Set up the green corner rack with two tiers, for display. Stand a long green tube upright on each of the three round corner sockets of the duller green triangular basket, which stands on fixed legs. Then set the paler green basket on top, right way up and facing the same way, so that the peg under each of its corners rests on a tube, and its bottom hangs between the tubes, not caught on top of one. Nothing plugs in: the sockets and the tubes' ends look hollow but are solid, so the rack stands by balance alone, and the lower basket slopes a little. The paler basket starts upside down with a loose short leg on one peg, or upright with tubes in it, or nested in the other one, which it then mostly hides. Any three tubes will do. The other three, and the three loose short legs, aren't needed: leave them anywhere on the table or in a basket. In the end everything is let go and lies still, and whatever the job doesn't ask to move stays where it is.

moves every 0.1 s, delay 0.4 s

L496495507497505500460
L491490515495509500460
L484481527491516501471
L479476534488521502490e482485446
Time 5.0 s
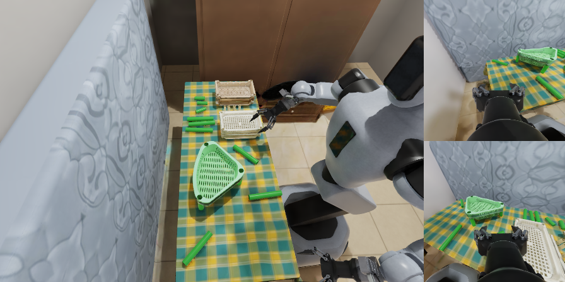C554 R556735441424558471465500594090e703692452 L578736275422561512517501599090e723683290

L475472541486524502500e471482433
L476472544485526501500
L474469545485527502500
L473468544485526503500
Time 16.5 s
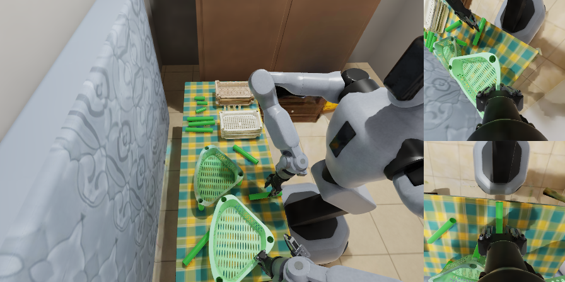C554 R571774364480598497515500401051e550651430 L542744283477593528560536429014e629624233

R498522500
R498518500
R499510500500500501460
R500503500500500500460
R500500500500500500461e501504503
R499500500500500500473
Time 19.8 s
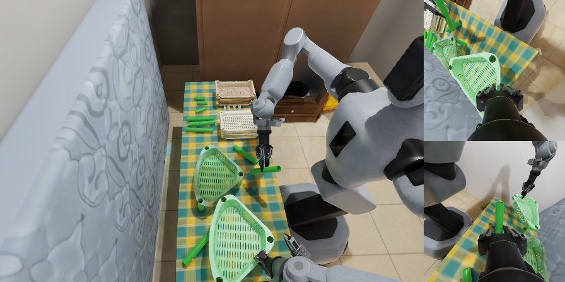C554 R561738377499560420413460471028e605647500 L542744283477593528560536429014e629624233

R470488508483520486490
R473488507485519487490
R476489506486517488490
R481497504488514490490e488498495
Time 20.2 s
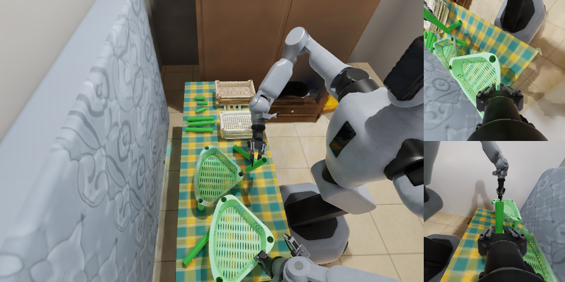C554 R547729379481536409403479512028e608647501 L542744283477593528560536429014e629624233

R485508504491511492490e480499492
R493515501495505495490
R497518501
R499513500
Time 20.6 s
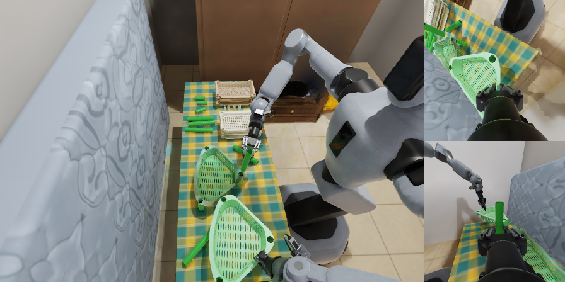C554 R538726381465522409407500536028e605648500 L542744283477593528560536429014e629624233

R499506500
hold
hold
hold
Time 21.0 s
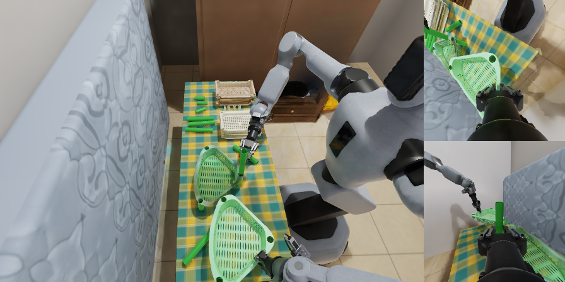C554 R537731381463520409408504539028e601649498 L542744283477593528560536429014e629624233

R501506500
R502512501
R502512501
R501509501
R500506500
R500507500e491498495
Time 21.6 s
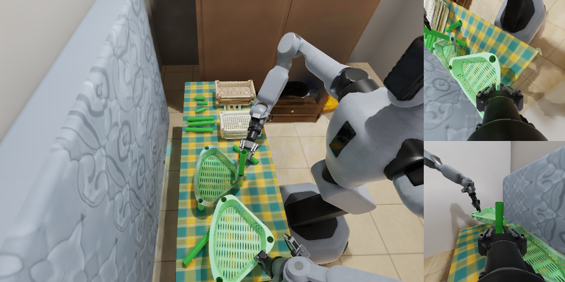C554 R537734381463520409408504539028e599650497 L542744283477593528560536429014e629624233

R500506500e491497495
R499504500
R498501501
R499500500
